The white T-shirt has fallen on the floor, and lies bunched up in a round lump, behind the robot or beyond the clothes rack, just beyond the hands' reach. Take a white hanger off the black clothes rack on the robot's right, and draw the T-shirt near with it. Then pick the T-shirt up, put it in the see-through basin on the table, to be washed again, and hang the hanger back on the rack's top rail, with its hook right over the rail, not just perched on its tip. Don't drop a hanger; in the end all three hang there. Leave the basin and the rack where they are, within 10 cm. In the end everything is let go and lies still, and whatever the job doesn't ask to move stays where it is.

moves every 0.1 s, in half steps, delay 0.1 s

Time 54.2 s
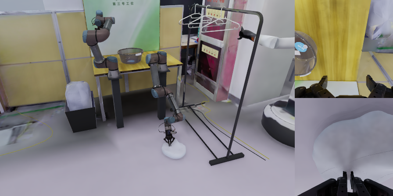C528 R554885674505569428600500507010 L354615883487588545404501471088

R504396495
R503372497
R503354497
R503330499
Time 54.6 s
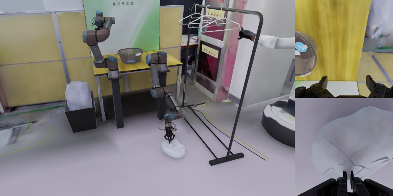C528 R554872673505569428600500507010 L354615883487588545404501471088

R503312499
R500292500
R499276502
R494266504502504501491
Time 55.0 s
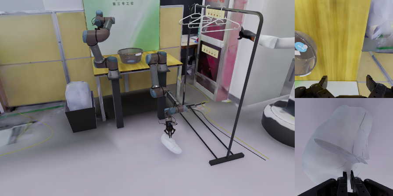C528 R554849673505569428600500507010 L354615883487588545404501471088

R489258507502506501491
R474258519503514503491
R462254523504522506491
R449258537504528508491
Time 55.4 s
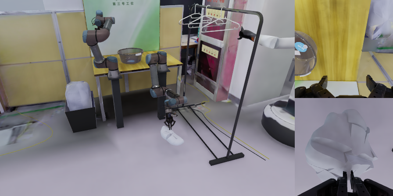C528 R552821674502571429600501504010 L354615883487588545404501471088

R437262548506534508491
R430274554503538510491
R426284559503538510491
R431310556501534509491
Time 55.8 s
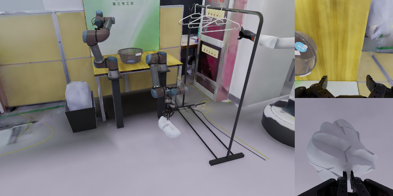C528 R544793680489572432599505489010 L354615883487588545404501471088

R439332553501530509491
R453368543500524506491
R463396534501520504491
R477430522499514504491
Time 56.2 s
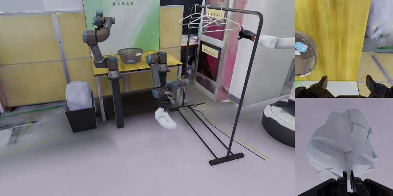C528 R537775686479572434597508478010 L354615883487588545404501471088

R487456512499508502491
R494474504
R499484502
R501490498
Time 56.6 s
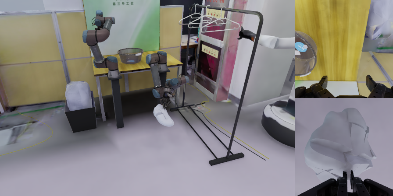C528 R535770688476572435596509474010 L354615883487588545404501471088

R503492499
R503494497
R503496499
hold
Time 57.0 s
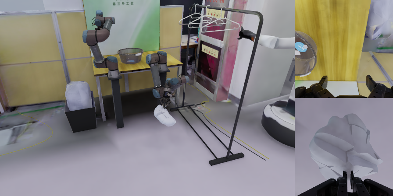C528 R535769688476572435596509474010 L354615883487588545404501471088

hold
hold
hold
R488482509499504502491
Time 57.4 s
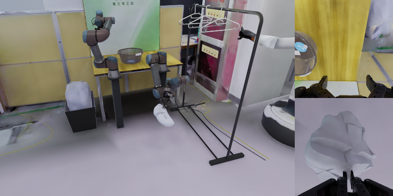C528 R535769688476572435596509474010 L354615883487588545404501471088

R478464520499508502491
R461418539499516504491
R444378557498524506491
R427338574497532508491
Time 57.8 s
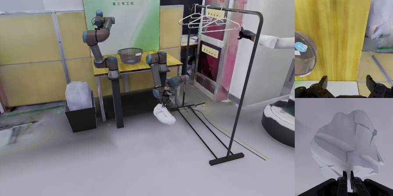C528 R532763691472571436595510470010 L354615883487588545404501471088

R416310589497538509491
R407294601495540509491
R404286610495542509491
R402282616494540506491
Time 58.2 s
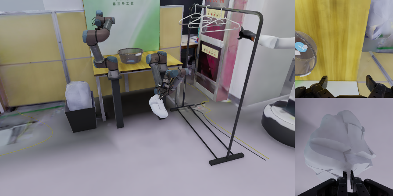C528 R522740702460569440589513455010 L354615883487588545404501471088

R402282622494540506491
R402284629492540504491
R402288633493538502491
R404292640494538500491
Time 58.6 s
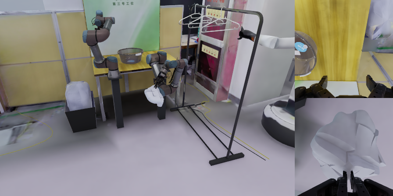C528 R510714716449567446579513441010 L354615883487588545404501471088

R405296644493538495491
R406300651494536494491
R408304658494536492491
R410308665493536489491
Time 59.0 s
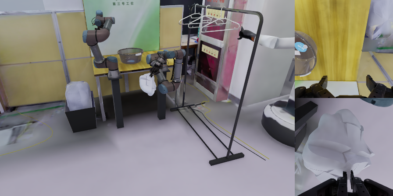C528 R499689733442566452570510429010 L354615883487588545404501471088

R412314672494536487491
R415320680495534485491
R417324687495534483491
R421330695495534483491
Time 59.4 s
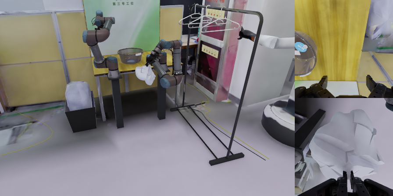C528 R489666754439568459559504419010 L354615883487588545404501471088

R423336700493534483491
R426340705493534483491
R429344708493534483491
R429350713493532483491
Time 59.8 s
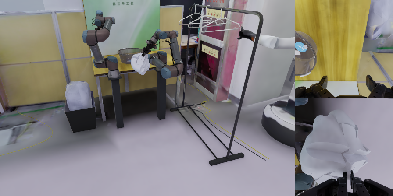C528 R480646778439572466547498412010 L354615883487588545404501471088

R432356718493532483491
R433362720493532483491
R433368725494532481491
R434374729494532481491
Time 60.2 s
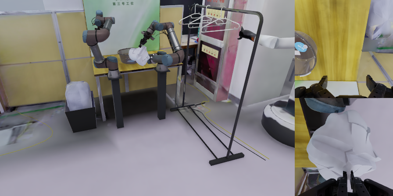C528 R472629803441575472534492406010 L354615883487588545404501471088

R435380734494534481491
R437386739494534481491
R436392741494534481491
R435400744497534480491
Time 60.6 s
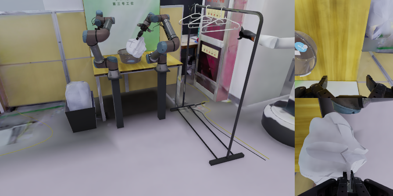C528 R464614831444579477520487403010 L354615883487588545404501471088

R434406746497534480491
R434414748499534478491
R433420750502536477491
R432430752504536478491
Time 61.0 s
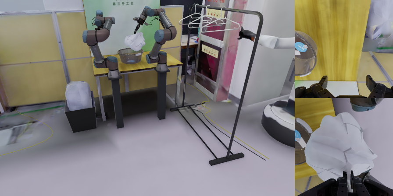C528 R456603861448584484505484401010 L354615883487588545404501471088

R432438754504538476491
R430452758506538477491
R428464759509540475491
R428488759511540476491
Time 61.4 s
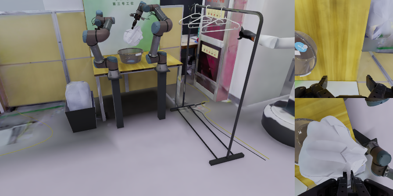C528 R448596891455589493488486402010 L354615883487588545404501471088

R426508758513542475491
R431546743515540476491
R435576727515538476491
R449604679514530479491
